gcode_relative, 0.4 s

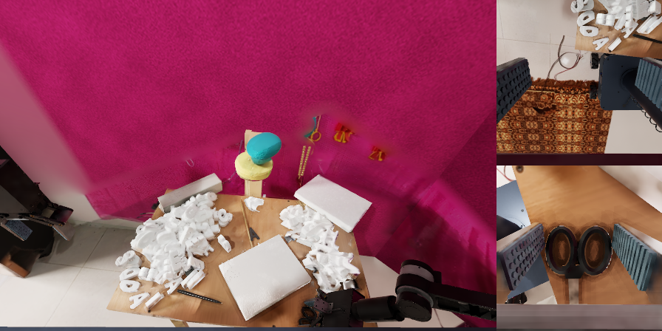R 318 -179 18, 18 42 -89, 91 -41 -1, 63. L 375 425 376, 1 -2 -100, 0 -100 2, 84. Base. Camera 107 0 838, 73 0 -68, 0 -100 1

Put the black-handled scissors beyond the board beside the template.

T1 G91 G1 X-1.6 Y-0.3 Z28.6 A0.0 B0.1 C0.1 S54.7
